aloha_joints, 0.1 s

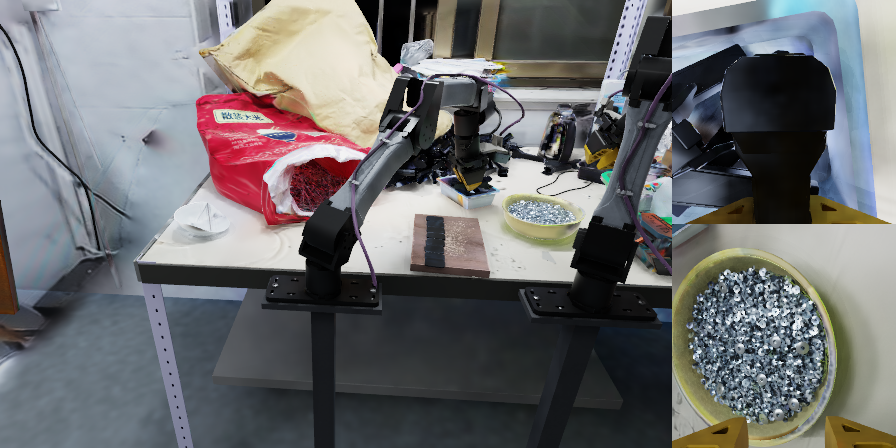R joints -31 106 92 -78 -29 -36, 328 -339 164, 23 42 -88, 13 -91 -40, 24. L joints -35 149 142 -74 6 36, 425 -95 58, 6 -18 -98, -95 -31 0, 14. Camera -678 155 521, 88 7 -47, 8 -100 0
[-0.618, 2.604, 2.485, -1.289, 0.113, 0.632, 0.15, -0.548, 1.843, 1.598, -1.355, -0.499, -0.636, 0.26]

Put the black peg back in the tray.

[-0.622, 2.590, 2.435, -1.260, 0.108, 0.638, 0.09, -0.548, 1.843, 1.598, -1.355, -0.499, -0.636, 0.27]
